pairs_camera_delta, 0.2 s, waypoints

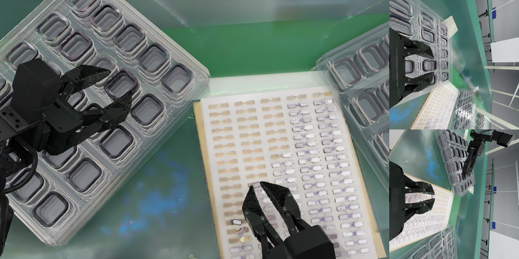R 99 94 777, -30 -61 74, 92 -38 6, 13. L -123 -72 818, 56 -43 70, 73 66 -18, 46. Camera 863, 0 -25 -97

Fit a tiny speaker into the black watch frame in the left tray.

R: rotation rx=+0.1 ry=+0.0 rz=+0.0 grip=-3 | L: position x=+0 y=+2 z=+1 rotation rx=+0.0 ry=+0.0 rz=-0.2 grip=+1
